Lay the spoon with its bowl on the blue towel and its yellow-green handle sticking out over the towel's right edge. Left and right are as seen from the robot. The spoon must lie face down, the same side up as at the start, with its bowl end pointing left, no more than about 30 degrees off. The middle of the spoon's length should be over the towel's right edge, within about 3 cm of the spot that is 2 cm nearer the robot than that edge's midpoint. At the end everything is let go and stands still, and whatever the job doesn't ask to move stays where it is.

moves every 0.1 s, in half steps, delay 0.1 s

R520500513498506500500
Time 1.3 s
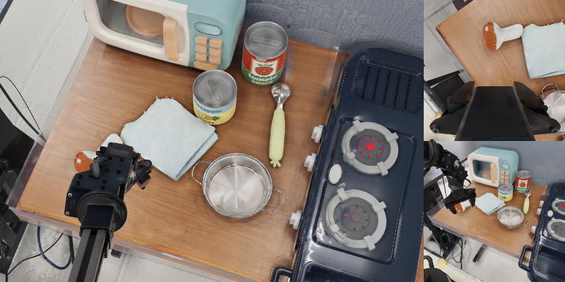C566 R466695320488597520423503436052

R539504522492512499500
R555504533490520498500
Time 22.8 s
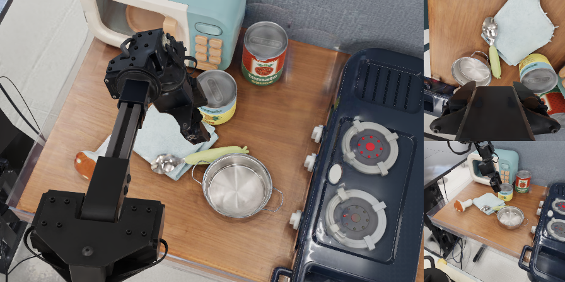C566 R492690344529595491509487401049

R445548475518498515500
R455540477514498512500
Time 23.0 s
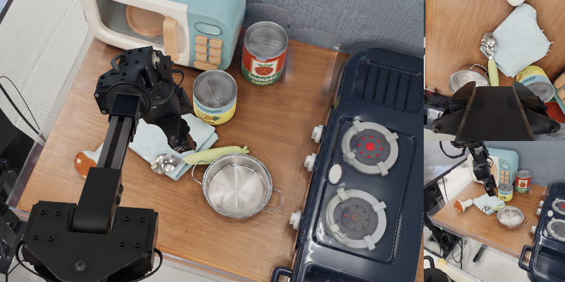C566 R486694342524597497511495401049

R467548481512498512500
R470560483514498514500
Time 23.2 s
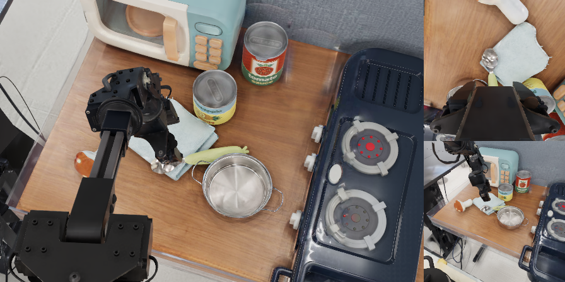C566 R482698341520598503513501401049

R477556482508500511500
R486552486
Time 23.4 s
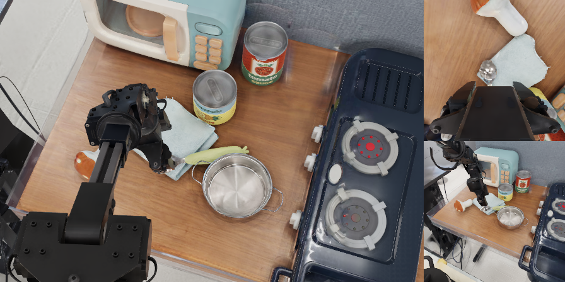C566 R479703340515598510513508401049

R493548491
R498538489
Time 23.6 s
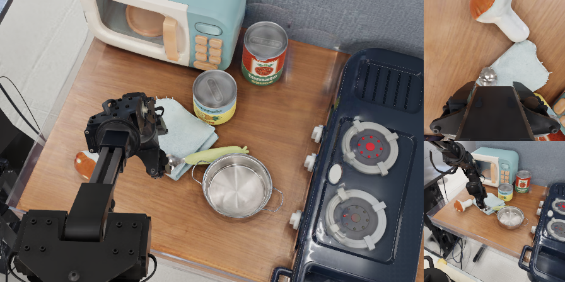C566 R478706340513598512513510401049

R500530490496498497500
R501526494
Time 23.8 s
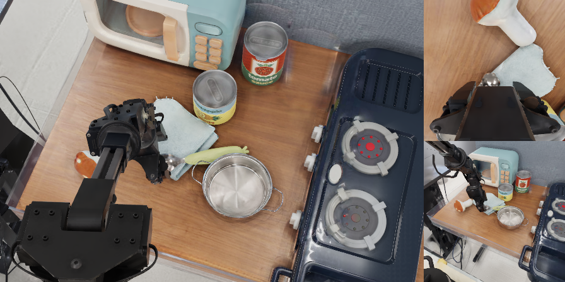C566 R478709340513599511512510401049

R500520502
R500510510
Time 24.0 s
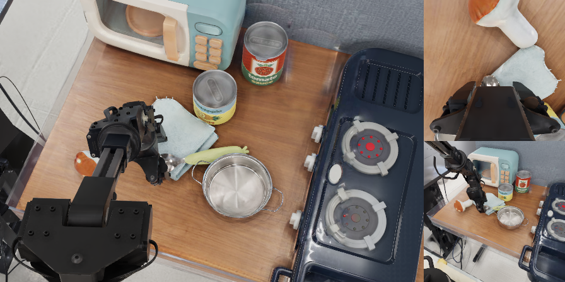C566 R478711340513599511512509401049

R498506510
R498504512
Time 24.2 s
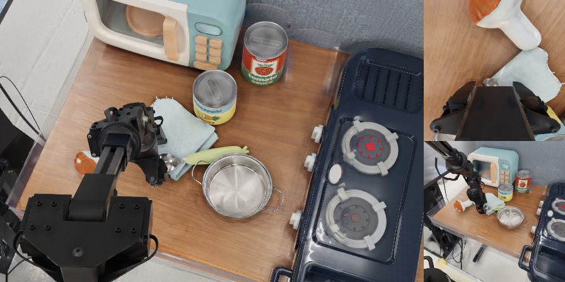C566 R477712340513599510513509401049

R498504514
R498506514
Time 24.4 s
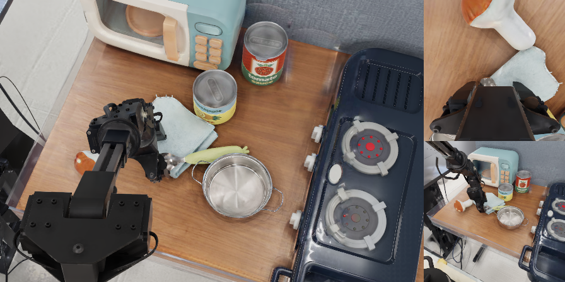C566 R477712341513599510513509401049

R498504514
R499504508
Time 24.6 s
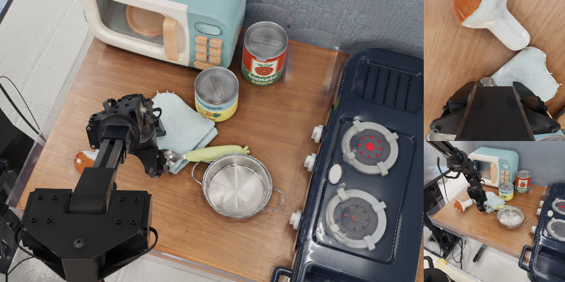C566 R477712343513599510513509401049

R500504502
R502506498
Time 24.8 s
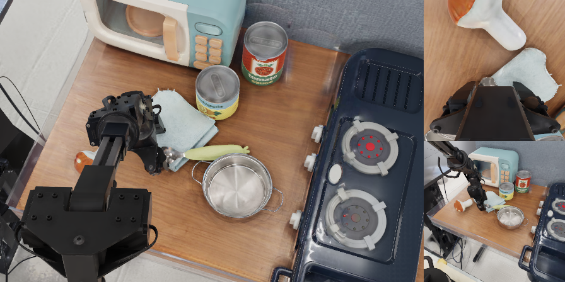C566 R477712344513599510513509401049

R502506498
R500506498
R500506500
hold
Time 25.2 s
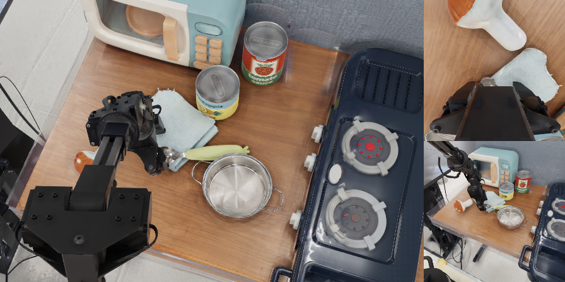C566 R477712344513599510513508401049

hold
hold
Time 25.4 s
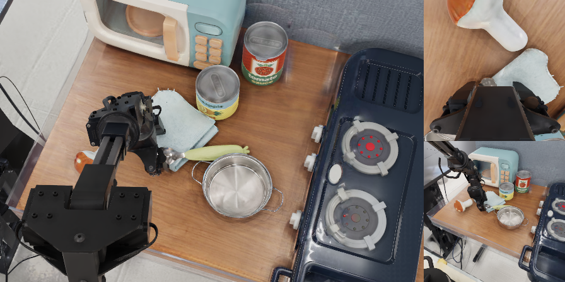C566 R477712344513599510513508401049

hold
R497498493513500510500
R496496485523500518500
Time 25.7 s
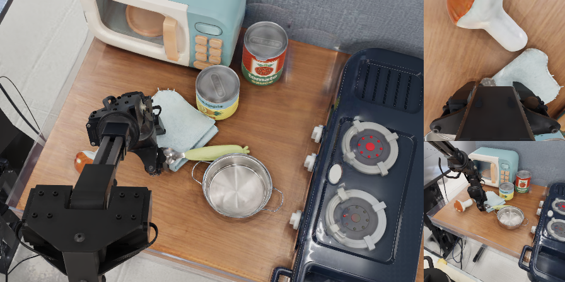C566 R477713344513599510513508401049

R499496484516502513500
R502496488516506515500
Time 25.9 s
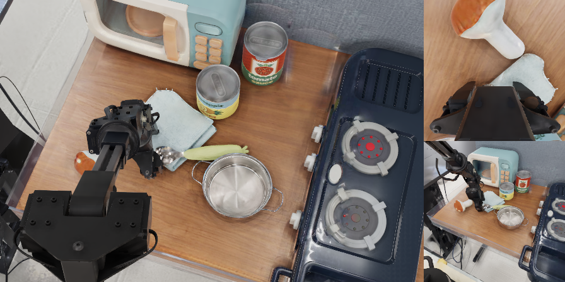C566 R475713343507598519514517403049

R495500495525504520500
R500498498514504512500
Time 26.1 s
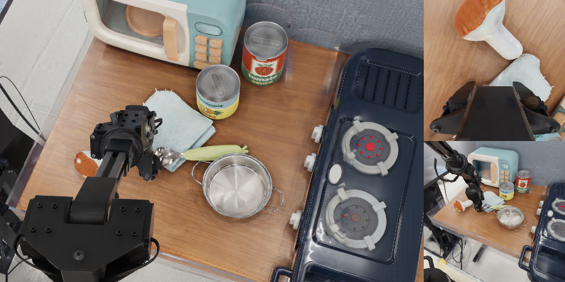C566 R473712343501597526512526404049

R508494503
R506492511
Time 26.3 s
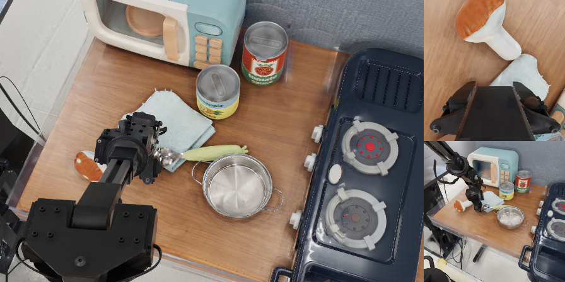C566 R473713343498596529511529405049

R505496507
R505496505
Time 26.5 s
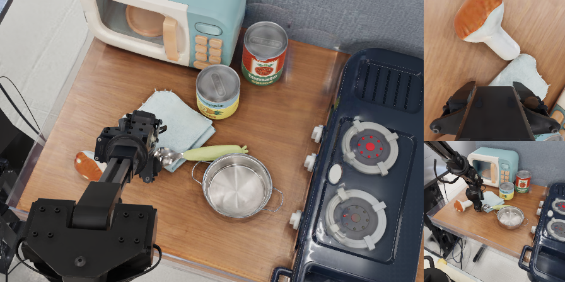C566 R473712344498596529511529405049

R506498501
R504498501
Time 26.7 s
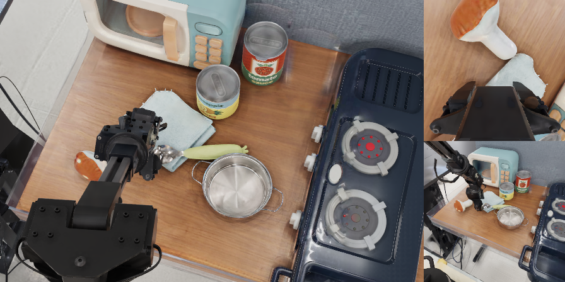C566 R473712344498595530511530405049

R506496501
R506496501
R504498499
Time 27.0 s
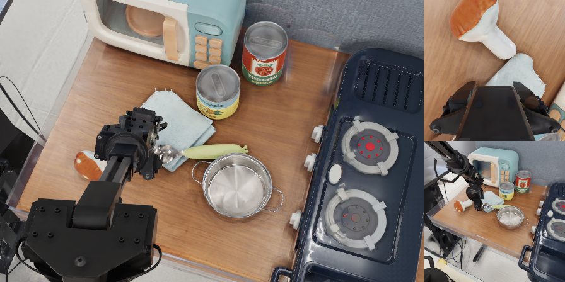C566 R473712344498595530510530405049

hold
hold
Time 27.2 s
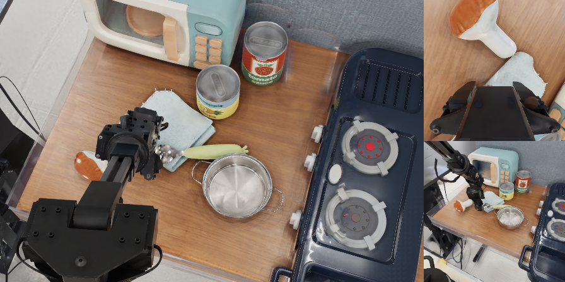C566 R474712344498595530510530405049

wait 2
R498494500
R498488502502498500500
R497486506
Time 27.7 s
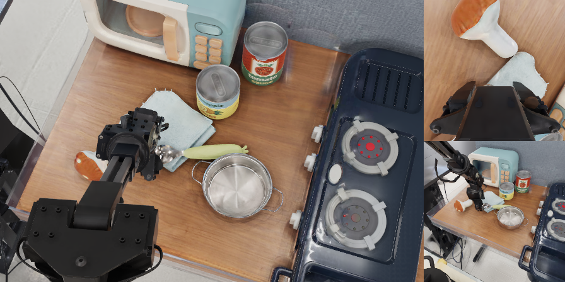C566 R474712344498596529510529405049

R494484509504498501500
R495490507
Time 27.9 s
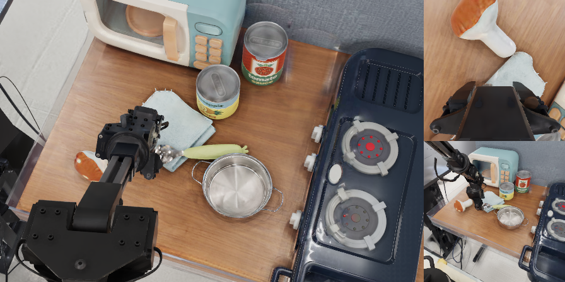C566 R474710344498596529510529405049

R495494503
R495496503
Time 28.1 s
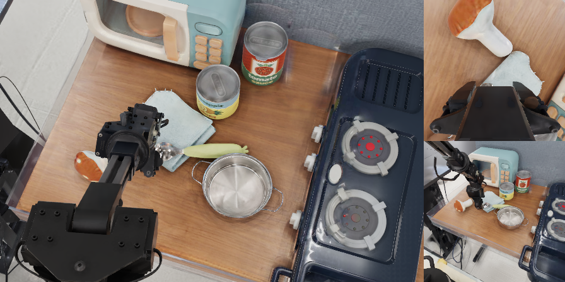C566 R474710345497595530510530405049

R495498503
R498498502
R498498502
hold
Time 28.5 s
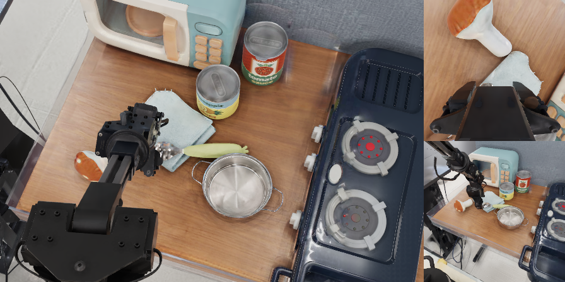C566 R474710345497595530510530405049

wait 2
R502498490
R503496478
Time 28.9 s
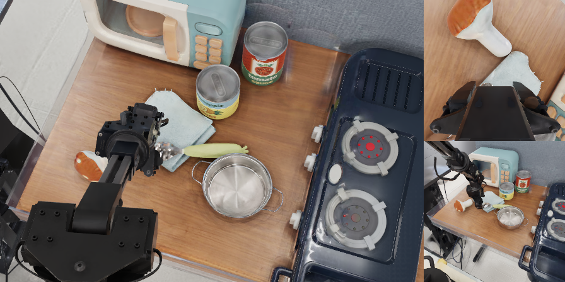C566 R474709345497595530510531405049

R504466476
R504442476
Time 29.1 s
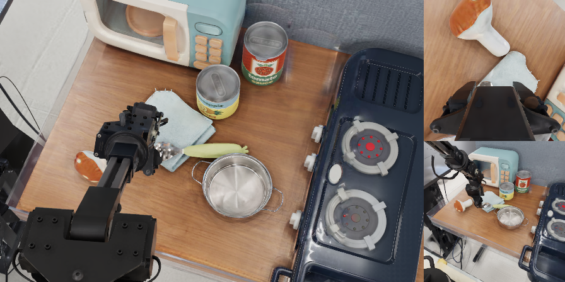C566 R473707344497595531511532406049

R508408485
R509390491501502496500
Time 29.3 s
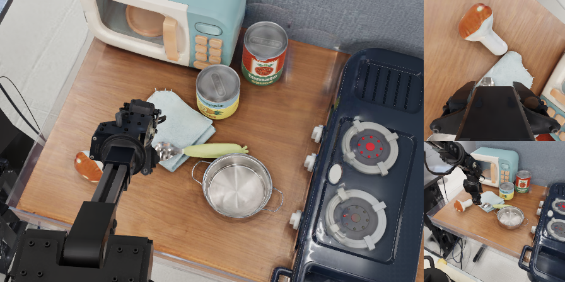C566 R473700342496595530512531406049

R509432497503504496500
R507474505505502497500
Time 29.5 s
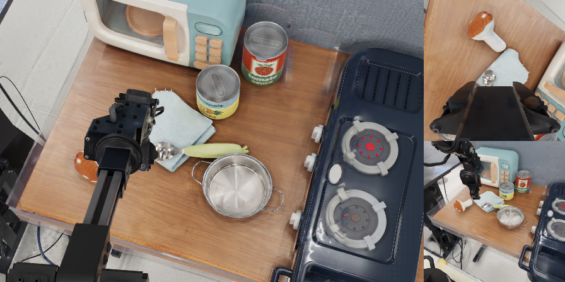C566 R474691341496595530511530405049

R504500499
R505504497
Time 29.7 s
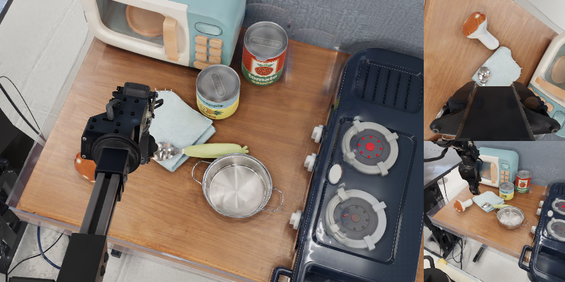C566 R474688341497595532511532406049

R502504498
R504504499
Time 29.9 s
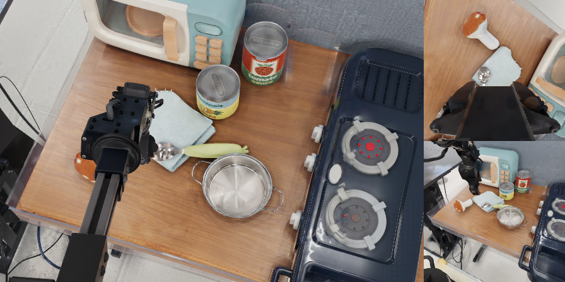C566 R474688341497595532511532406049

R502504498
hold
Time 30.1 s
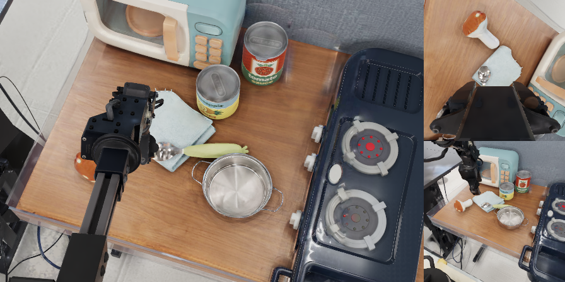C566 R474688341497595532511532406049

hold
hold
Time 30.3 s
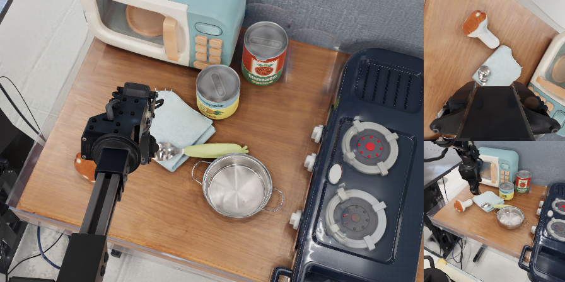C566 R474688341498595532511532406049

hold
hold
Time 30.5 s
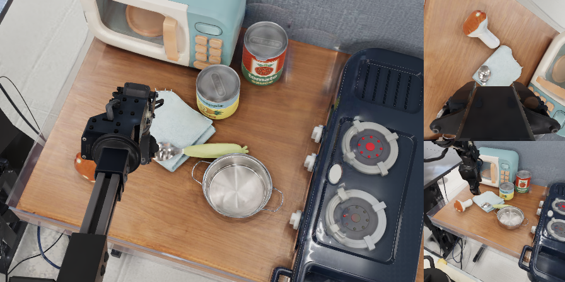C566 R474688341498595532511532406049

hold
hold
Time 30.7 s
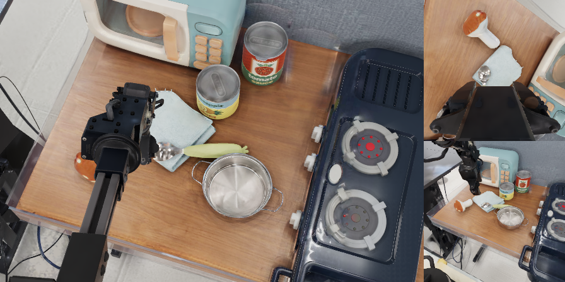C566 R474688341498595532511532406049

hold
hold
